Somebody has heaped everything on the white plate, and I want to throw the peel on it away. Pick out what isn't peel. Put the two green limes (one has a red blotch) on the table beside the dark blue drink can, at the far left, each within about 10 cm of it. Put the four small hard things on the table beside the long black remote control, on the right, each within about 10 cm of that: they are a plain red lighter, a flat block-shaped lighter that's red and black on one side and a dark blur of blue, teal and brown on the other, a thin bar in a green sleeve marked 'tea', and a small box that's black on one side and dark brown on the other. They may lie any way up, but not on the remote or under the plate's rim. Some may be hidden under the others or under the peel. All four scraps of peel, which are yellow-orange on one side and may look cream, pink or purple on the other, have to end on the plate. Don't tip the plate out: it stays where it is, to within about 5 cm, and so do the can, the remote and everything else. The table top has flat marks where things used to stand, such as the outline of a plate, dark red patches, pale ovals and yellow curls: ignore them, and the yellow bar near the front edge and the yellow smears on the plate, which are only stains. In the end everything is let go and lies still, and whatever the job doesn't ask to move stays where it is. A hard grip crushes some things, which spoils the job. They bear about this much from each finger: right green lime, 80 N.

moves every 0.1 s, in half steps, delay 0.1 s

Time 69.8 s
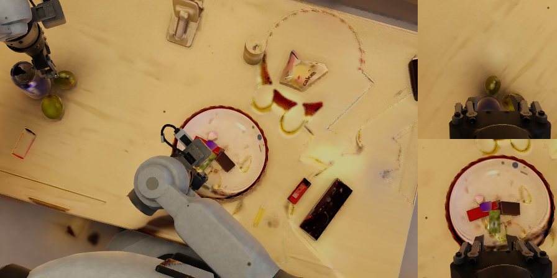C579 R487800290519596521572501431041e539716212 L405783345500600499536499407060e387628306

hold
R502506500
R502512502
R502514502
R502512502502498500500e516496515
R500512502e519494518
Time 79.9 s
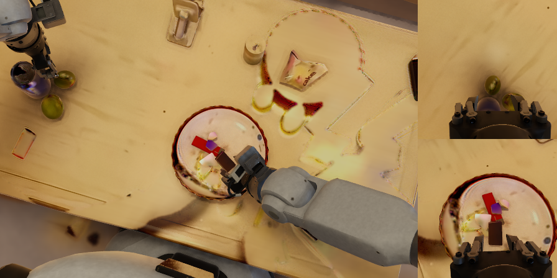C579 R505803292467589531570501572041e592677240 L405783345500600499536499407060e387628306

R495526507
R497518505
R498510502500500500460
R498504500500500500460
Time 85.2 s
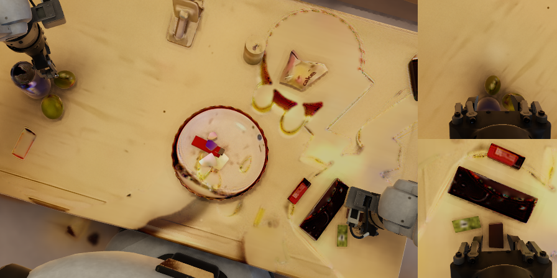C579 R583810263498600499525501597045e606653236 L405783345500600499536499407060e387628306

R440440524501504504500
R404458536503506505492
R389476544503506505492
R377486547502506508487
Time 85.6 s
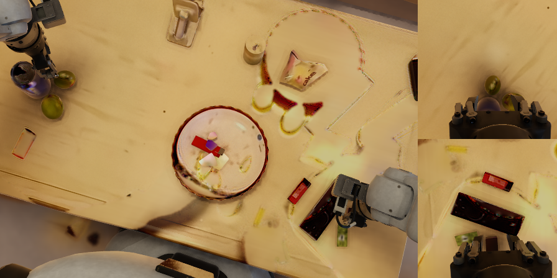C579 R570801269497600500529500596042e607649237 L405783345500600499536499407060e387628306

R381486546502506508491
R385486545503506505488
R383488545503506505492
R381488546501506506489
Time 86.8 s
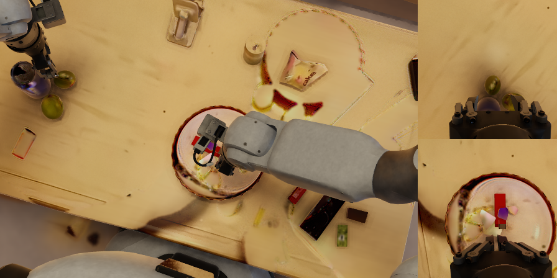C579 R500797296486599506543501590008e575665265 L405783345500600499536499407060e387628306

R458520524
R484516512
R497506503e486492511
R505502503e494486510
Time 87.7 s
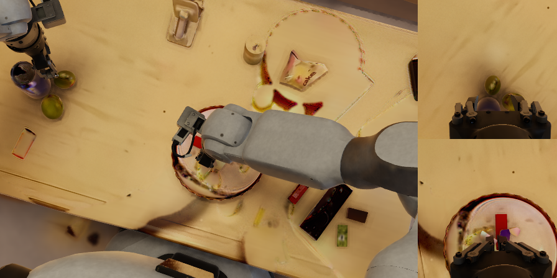C579 R492800299486599506544501590008e566666270 L405783345500600499536499407060e387628306

hold
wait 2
R500506500
R500512500
R500510498
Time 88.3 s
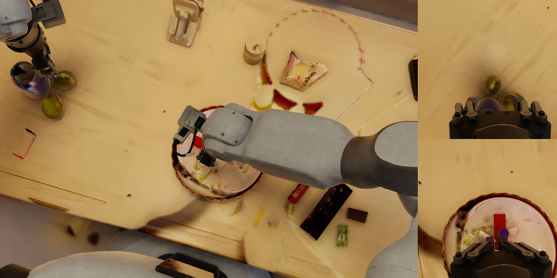C579 R492800300486599507544500590008e566666271 L405783345500600499536499407060e387628306

R498510498e481488515
R498514500e477486518
R503510503
R504510501
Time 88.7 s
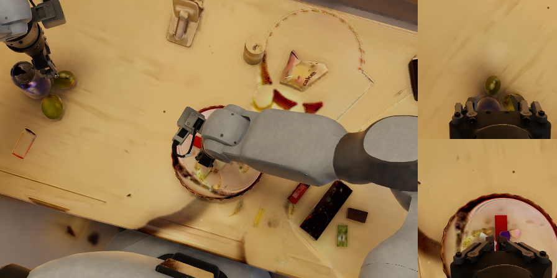C579 R492803300486599507544500590008e563665272 L405783345500600499536499407060e387628306

R498512500
R497510497
R497512497e487498507
R496514499e483500508
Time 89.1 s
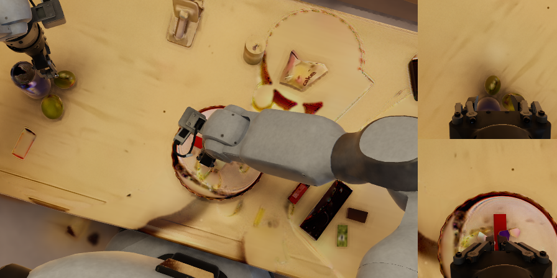C579 R492805300486599506544501590008e562665273 L405783345500600499536499407060e387628306

R500510502
R502506502
R497506497
R495508497
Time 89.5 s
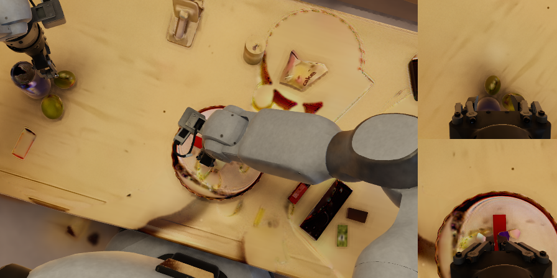C579 R492806301486599507544500590008e560665273 L405783345500600499536499407060e387628306

R495508497
R498506498
R498506498
R498508498
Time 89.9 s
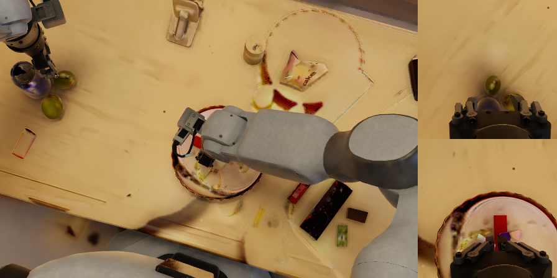C579 R492807301486599507544500590008e559666273 L405783345500600499536499407060e387628306

R500500500
R500500500
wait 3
R500498498
R506498507
R512500516
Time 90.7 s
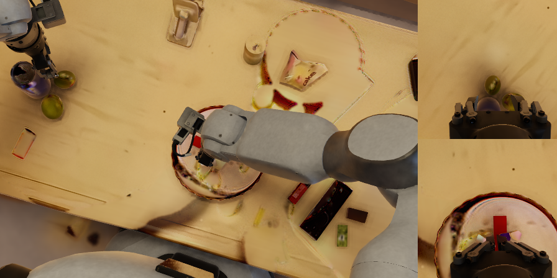C579 R492807301486599506544501590007e559666273 L405783345500600499536499407060e387628306

R519500522
R519500522
R518500523
R519500522
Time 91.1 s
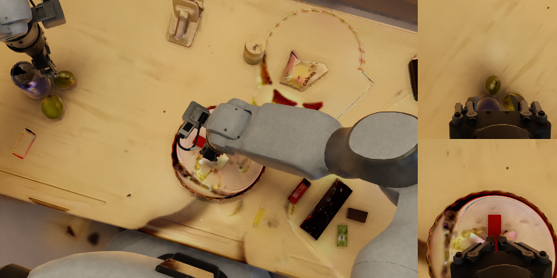C579 R494807304485599506544501590007e559665274 L405783345500600499536499407060e387628306

R518500523
R517500521
R507486513
R497472503
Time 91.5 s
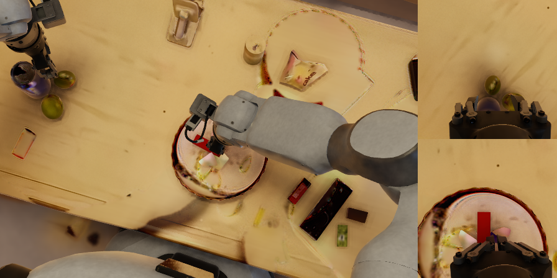C579 R497807308486599506544500590007e559664274 L405783345500600499536499407060e387628306

R482472492500502500534
R477482489500502500534
R476488487498500502525
R481490490498500502507
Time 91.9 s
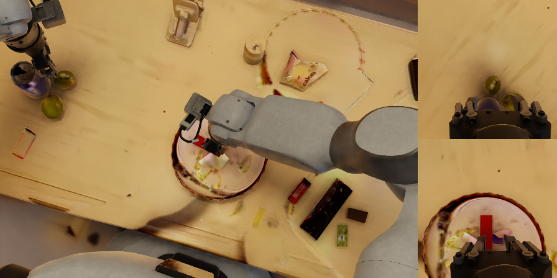C579 R495803307486599507544500590036e560662275 L405783345500600499536499407060e387628306

R484490491
R484492493
R484492493
R484492493
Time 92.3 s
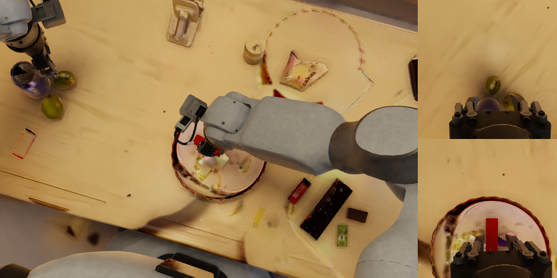C579 R492801305486599506544501590039e560662275 L405783345500600499536499407060e387628306

R488494494
R493496497
R496496499
R496496499
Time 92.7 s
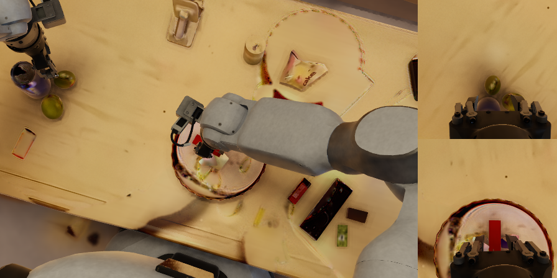C579 R491801304486599506544501590039e560662275 L405783345500600499536499407060e387628306

hold
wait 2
R497518503502502498500
R495538505
R494544499
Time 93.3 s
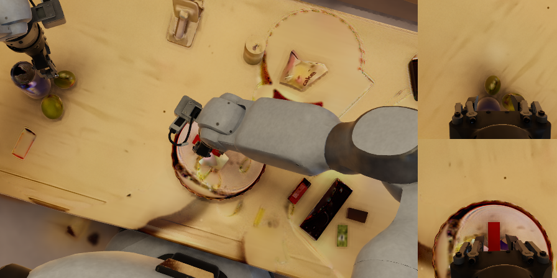C579 R490802305486599507545500589039e559663275 L405783345500600499536499407060e387628306

R500538502
R501528504
R500520502
R502510500500500500460
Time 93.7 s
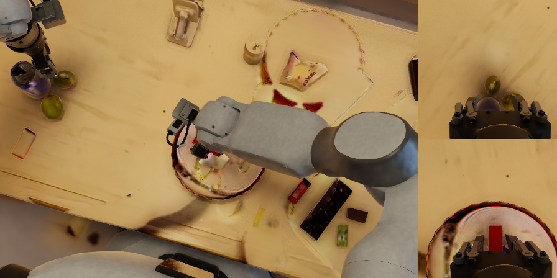C579 R489809306486599507545500589039e555667274 L405783345500600499536499407060e387628306

R502506500500500500460
R502504500500500500471
R502504500500500500476
R502502498500500500476
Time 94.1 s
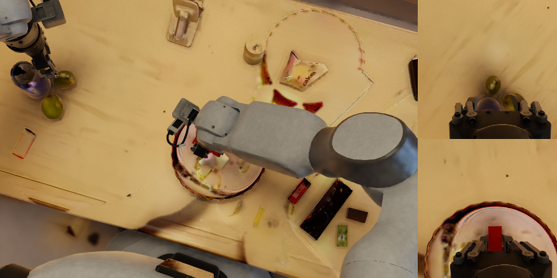C579 R489809306486599507546500589025e555668274 L405783345500600499536499407060e387628306

R502502498500500500476
R502490500
R502476498
R502456500
R500446502
R498450502
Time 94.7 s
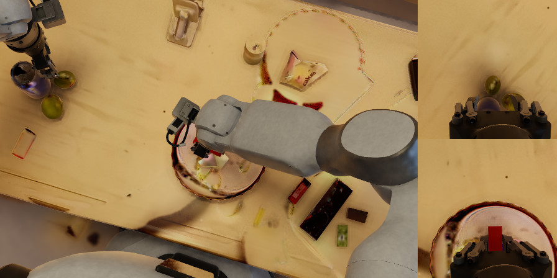C579 R489804305487599507545500589025e557665275 L405783345500600499536499407060e387628306

R498458500
R500476498
R500490500
hold
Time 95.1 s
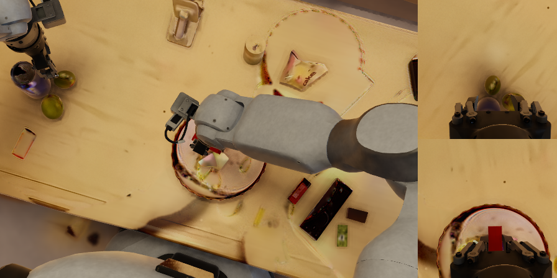C579 R489797305486599507545500589025e560660275 L405783345500600499536499407060e387628306

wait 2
R528500496500506500490
R554500492500512500490
R591500483500520498490
R608498479500524500490
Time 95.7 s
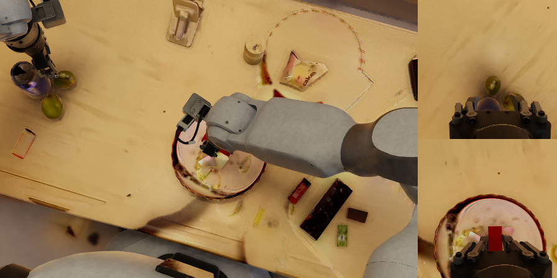C579 R497797304487599508551500586025e566659273 L405783345500600499536499407060e387628306

R621500474500526500490e584470462
R627500473500528500490e577464460
R629502472498526500490
R632504474498528500490
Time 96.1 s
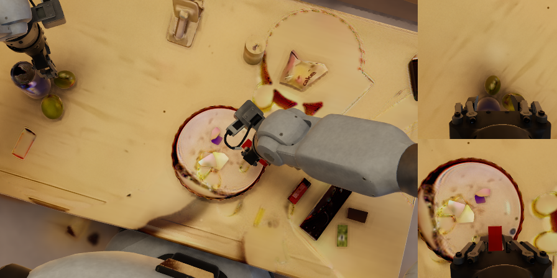C579 R521797300488599511567500575025e582655265 L405783345500600499536499407060e387628306

R630512474500528500490
R628520475500528500490
R606544478500524500490
R584564483500520498490
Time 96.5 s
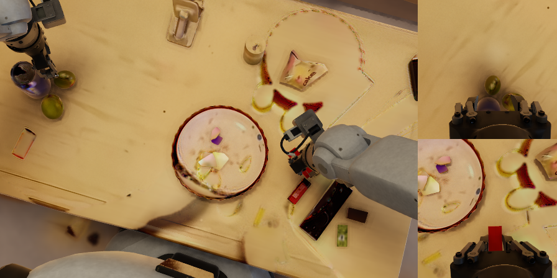C579 R547800296490599513580500560025e595652254 L405783345500600499536499407060e387628306

R546564485498510498490e489534496
R523552493
R502534500
R502524498
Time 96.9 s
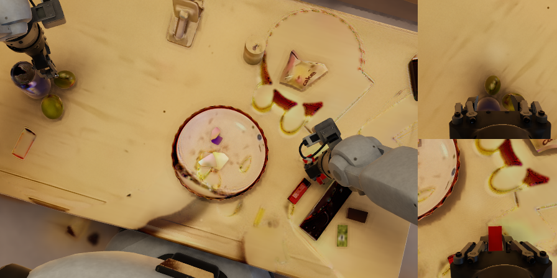C579 R555811294492599513584500554025e594658252 L405783345500600499536499407060e387628306

R500516498
R500512500
R500506498500498500516
R500504498500498500516
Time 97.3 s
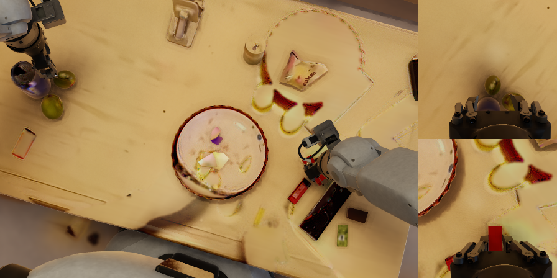C579 R555813294492599513584500554025e593660252 L405783345500600499536499407060e387628306

R498502498500500500514
R498502498500500500505
hold
hold
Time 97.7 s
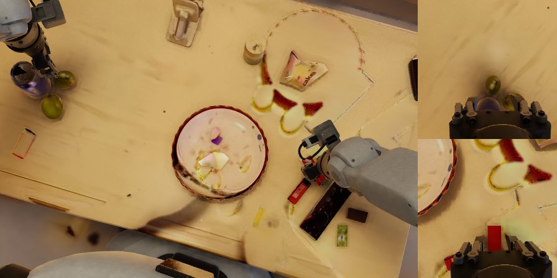C579 R556814294492599513584500555039e593660252 L405783345500600499536499407060e387628306

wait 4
R502480500
R505458497
R511432495
R510418490
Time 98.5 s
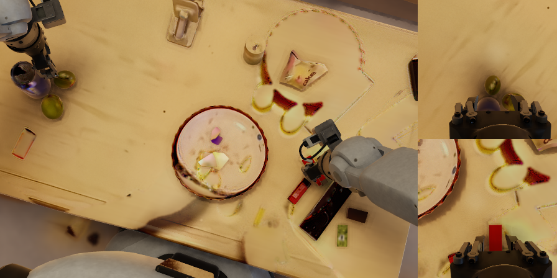C579 R556808293492599513584500555039e595656251 L405783345500600499536499407060e387628306

R506412488
R505412487
R504428489
R503442493
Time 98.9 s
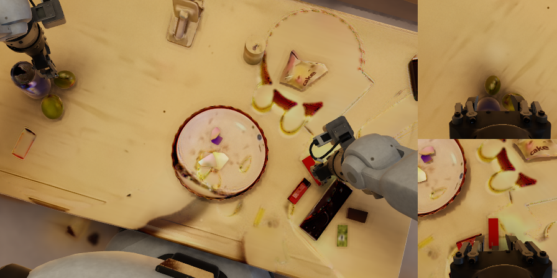C579 R557792291492599513584500555039e602644247 L405783345500600499536499407060e387628306

R503470495
R504490499e499484504
R503500497e495492507
hold
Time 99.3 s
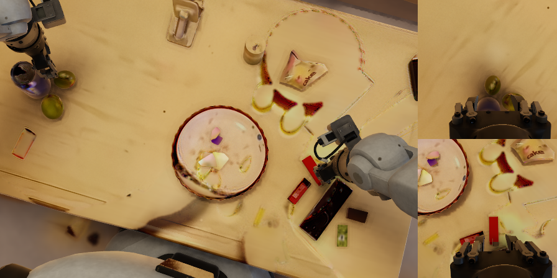C579 R557787290491599513584500555039e604640245 L405783345500600499536499407060e387628306

hold
hold
hold
hold
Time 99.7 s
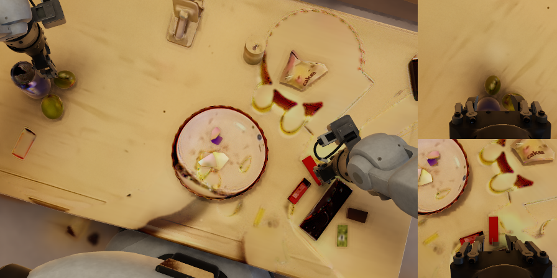C579 R557787291491599513584500555039e604639245 L405783345500600499536499407060e387628306

hold
hold
hold
hold
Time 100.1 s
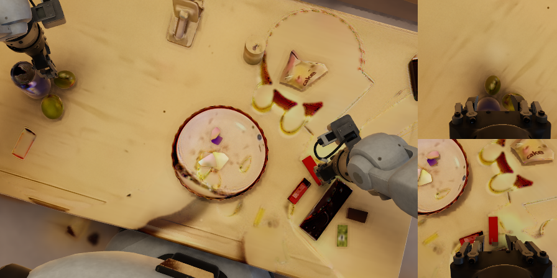C579 R558787291492599513584500555039e604639245 L405783345500600499536499407060e387628306

hold
hold
hold
hold
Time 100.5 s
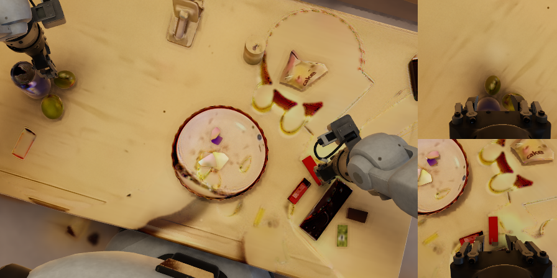C579 R558787291492599513584500555039e604639245 L405783345500600499536499407060e387628306

done
